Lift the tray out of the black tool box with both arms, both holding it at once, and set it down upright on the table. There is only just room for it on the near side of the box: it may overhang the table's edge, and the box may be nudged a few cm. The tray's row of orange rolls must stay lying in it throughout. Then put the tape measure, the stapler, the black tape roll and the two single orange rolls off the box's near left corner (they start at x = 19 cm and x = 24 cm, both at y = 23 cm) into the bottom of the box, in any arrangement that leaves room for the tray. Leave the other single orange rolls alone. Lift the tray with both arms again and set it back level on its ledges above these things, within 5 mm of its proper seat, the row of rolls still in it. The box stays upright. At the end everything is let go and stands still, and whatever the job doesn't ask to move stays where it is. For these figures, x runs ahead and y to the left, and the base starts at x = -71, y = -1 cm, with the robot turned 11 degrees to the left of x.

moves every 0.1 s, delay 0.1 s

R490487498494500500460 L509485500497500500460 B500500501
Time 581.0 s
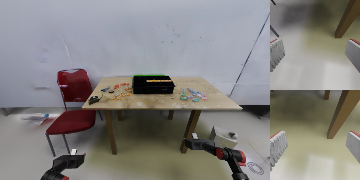C529 R595678378498568574600501501070e599638255 L397692362498569572600502501070e395641238 E500530

R480474497488500500460 L518470500493500500460
R477468497487500500470 L521464501493500499470
R477467497486500500482 L521465501493500499482
R476466499487500500494 L521465502493500500493
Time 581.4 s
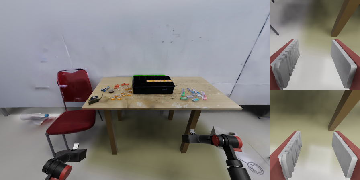C529 R587667375500581558600501500034e595634268 L405678362497576565600502501034e398640247 E500530

R476468498487500500500 L520465501493499500500
R476468497487500500500 L520465501493499499500
R476467497487500500500 L521465501492500499500
R475466497487499500500 L521464502492500500500
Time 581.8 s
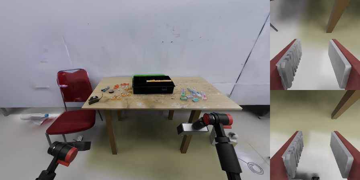C529 R577654373500592540600500499032e588623285 L414663362497583556600502502031e405637262 E500530

R476467496486499500500 L521464502493500500500
R475466497487500500500 L521464502493500499500
R475467497487500500500 L522464502493500499500
R475467496487499500500 L522464501493500499500
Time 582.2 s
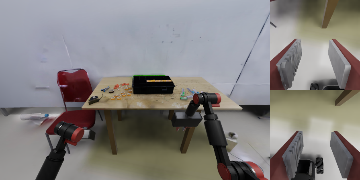C529 R567641371501598520600500498032e580607300 L424647363498589546600502501031e414629278 E500530

R476466496487499500500 L521464501493500500500
R476466496493500500500 L521465501493500500500
R475466497 L521464501493500499500
R474468496e459468491 L522464501493500499500
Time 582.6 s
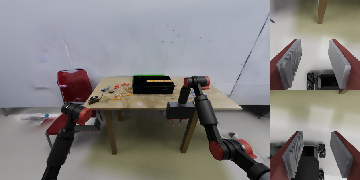C529 R558627369501600509600499498032e571591306 L434632363499593536600502500031e423615292 E500530

R474466495 L522462501492500500500
R475467494501499501500 L521462501492500500500
R484479498499499500500 L512478500496500499500
R485479498 L512478500496500499500
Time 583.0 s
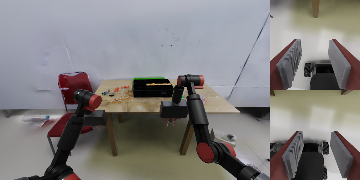C529 R548627365501600509600499498032e559590300 L443630362499596527600501499031e430606296 E500530

R479471495501499501500 L518469500493499500500
R484479498499499501500 L512478501496500500500
R485479498 L512478500496500499500
R479471495501499500500 L518469499493499499500
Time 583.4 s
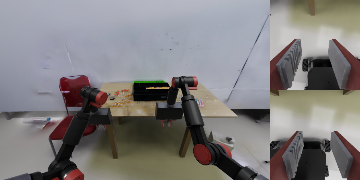C530 R546626369500600508600500497032e559587304 L450628367499598520600501500031e436601302 E500530

R485479498499499500500 L511478500496500500500
R485479498 L512477500496500500500
R479471495502500501500 L518469499493500500500
R484479498499499500500 L512477501496500499500
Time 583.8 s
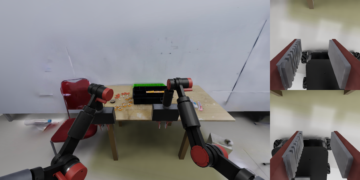C529 R536627366499600510600501499032e555588301 L456628364499599512600501500031e438597301 E500530

R485479499 L513477501496500499500
R488483499 L509484499496500500500
R494492499 L502493500e496491504
R498496500e498504499 Le495501504
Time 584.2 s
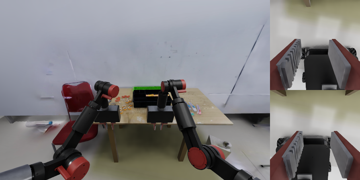C530 R532633365500600508600500500032e552590299 L460632364500600509600500500031e439595302 E500530

R498498500e498508499 L499501499
R498498500e499509500
R498498500e499510500
Re499510500 Le500504503
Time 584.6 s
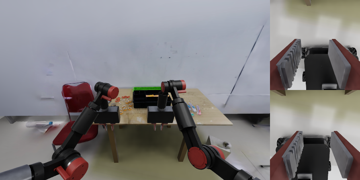C530 R532634364500600508600500500032e552590299 L459633364500600509600500500031e438596302 E500530

Re500511500 Le500504503
Re500511500 Le501504503
Re499511500 Le501504503
B504498500
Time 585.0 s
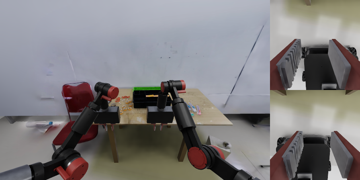C530 R532634364500600508600500500032e552590299 L459634364500600508600500500031e438596303 E500530

B509496500
B514494500
B517493501
B518492501
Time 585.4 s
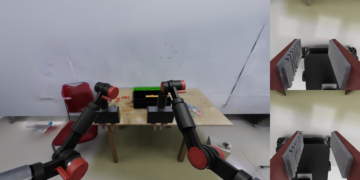C529 R531634365500600508600500499032e551591299 L459634365500600508600500499031e437596304 E500530

B518492500
B517492500
B517493500
B517493500
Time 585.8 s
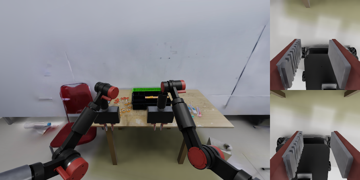C529 R532631368500600508600500500032e552587303 L460630367500600508600500500031e439592306 E500530

B517493501
B518492501
B518492501
B518492500
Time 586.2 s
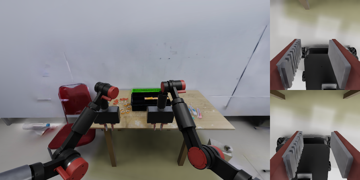C529 R532633367500600508600500499032e551589302 L459632367500600508600500499031e437594306 E500530

B518492500
B518492501
B517492501
B517493500
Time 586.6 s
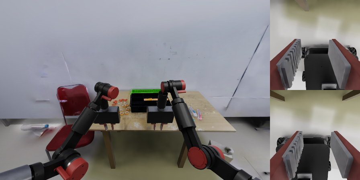C529 R534633368500600508600500499032e553589303 L461632368500600508600500499031e439595307 E500530

B517493500
B518493501
B518492500
B518492500
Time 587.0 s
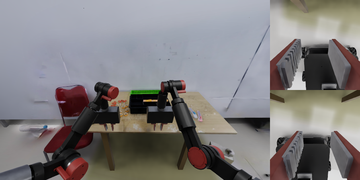C530 R532639364500600508600500499032e551595299 L459638364500600508600500499031e437601303 E500530

B518492501
B518492501
B517492500
B517492500
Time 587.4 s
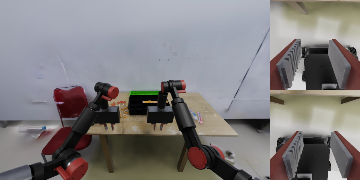C529 R532633367500600508600500499032e551589301 L460632367500600508600500499031e438595306 E500530

B517493501
B518493500
B518493500
B518492501
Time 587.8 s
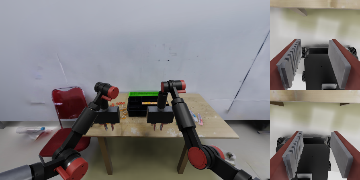C529 R534633366500600508600500500032e554590300 L461633365500600508600500500031e440595303 E500530

B518492501
B517492500
B517492500
B517492501
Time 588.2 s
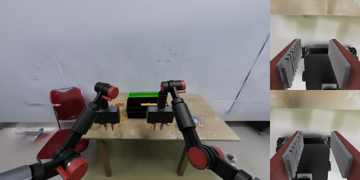C529 R533634367500600508600500500032e552590301 L460634366500600508600500500031e439596304 E500530

B517493501
B518493500
B518493500
B518492500
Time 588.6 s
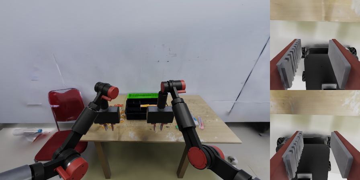C530 R533635367500600508600500499032e552591302 L460635367500600508600500499031e439597306 E500530

B518492500
B518492501
B517492501
B517492501
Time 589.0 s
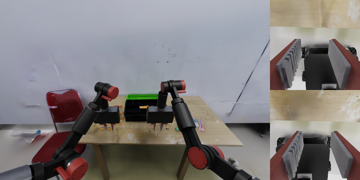C530 R533634370500600508600500500032e553590305 L461633369500600508600500500031e440596308 E500530

B517492500
B517493500
B518493501
B518493501
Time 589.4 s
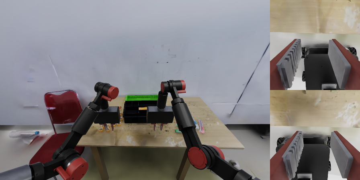C530 R532636366500600508600500500032e552592301 L460635365500600508600500500031e439597304 E500530

B518492500
B518492500
B518492501
B518492500
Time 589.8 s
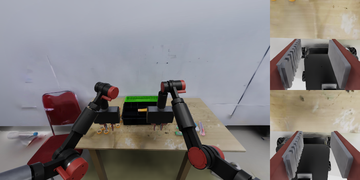C529 R537633368500600508600500499032e556589302 L464633368500600508600500499031e442595306 E500530

B517492500
B517492501
B517492501
B517493500
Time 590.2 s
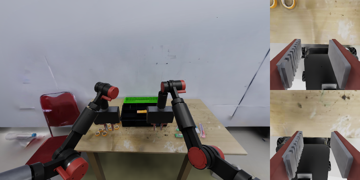C529 R534635367500600508600500498032e552591301 L461634367500600508600500498031e439597306 E500530

B518493500
B518493501
B518492500
B518492500
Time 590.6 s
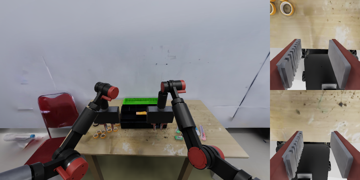C530 R533634366500600508600500499032e552590300 L460634366500600508600500499031e439596304 E500530

B518492500
B517492501
B517492501
B517492500
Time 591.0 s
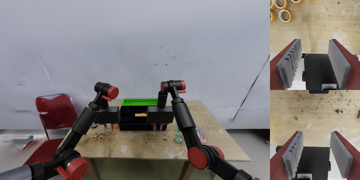C529 R533634371500600508600500500032e552590306 L460634371500600508600500500031e439596309 E500530

B518493500
B518493501
B518493501
B518492500
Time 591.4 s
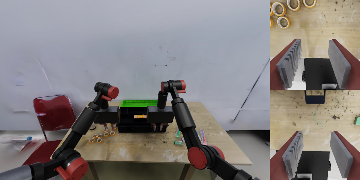C530 R532634367500600508600500499032e551590301 L459633366500600508600500499031e438596305 E500530

B517492500
B517492501
B517492501
B517492500
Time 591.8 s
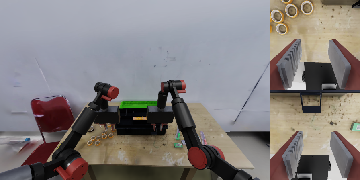C528 R531630368500600508600500498032e549586303 L458630369500600508600500498031e436592308 E500530

B518492500
B518493501
B518493500
B518493500
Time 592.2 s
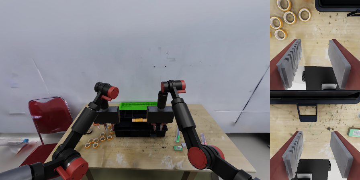C529 R533629371500600508600500500032e553585305 L460628370500600508600500500031e439591308 E500530

B517492501
B517492500
B517492500
B518492501
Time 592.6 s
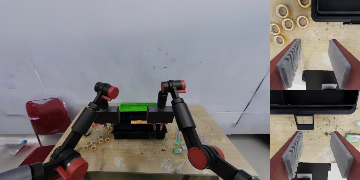C529 R532635371500600508600500500032e552591306 L459635370500600508600500500031e438597309 E500530

B518492501
B518492500
B518493500
B517493501
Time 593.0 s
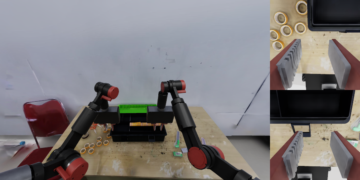C529 R531633369500600508600500500032e551589304 L459632368500600508600500501031e438595307 E500530

B517493501
B517492500
B518492501
B518492501
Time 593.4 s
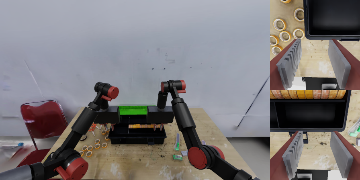C529 R534635367500600508600500499032e553591302 L461635367500600508600500500031e440597305 E500530

B518492500
B518492500
B517492501
B517493500
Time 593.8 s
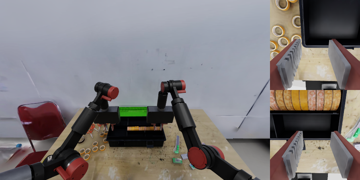C530 R531635367500600508600500499032e551591302 L459634367500600508600500500031e437597305 E500530

B517493500
B517493501
B518492501
B518492500
